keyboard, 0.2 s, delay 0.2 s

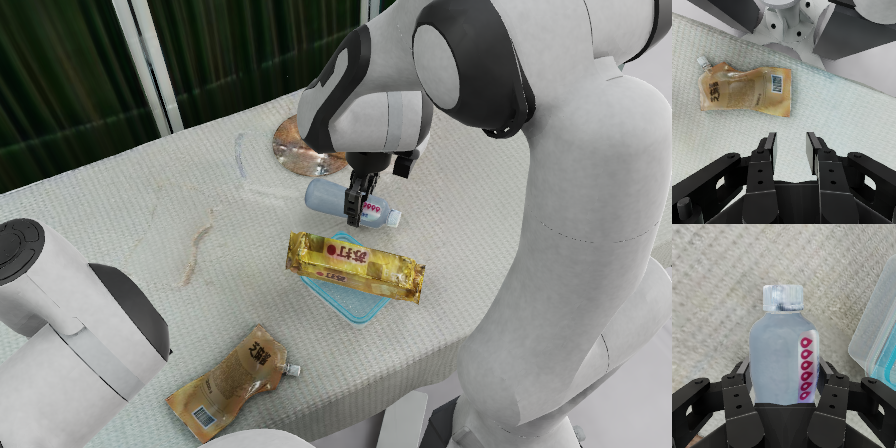R 42 943 661, -9 97 -21, -35 -23 -91, 51. L -250 787 303, 6 100 7, -68 9 -73, 27. Camera 981, 0 83 55, 100 0 0

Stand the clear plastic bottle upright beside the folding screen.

R> r3 x40
